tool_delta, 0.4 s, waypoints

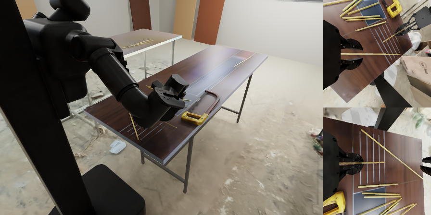R -12 660 869, -34 90 27, 62 0 79, 6. L -229 601 1057, 14 90 -41, -95 0 -31, 30. Camera 714, 0 56 83, 100 0 0

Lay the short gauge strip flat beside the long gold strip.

R561441524477501549494 L500500500500500500501
